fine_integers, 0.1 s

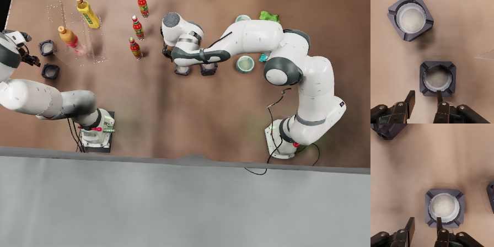R 349 98 103, 0 0 -100, -14 -99 0, 35. L 270 862 125, 3 0 -100, -11 -99 0, 36. Camera -202 12 1210, 18 1 -98, 6 -100 0
34868,9786,10336,31313,-2230,-5,3503,27012,86181,12545,31341,-1650,551,3566

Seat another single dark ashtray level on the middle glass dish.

34902,9790,10353,31332,-2241,-20,3512,27367,88236,10176,31351,-2047,-79,3536
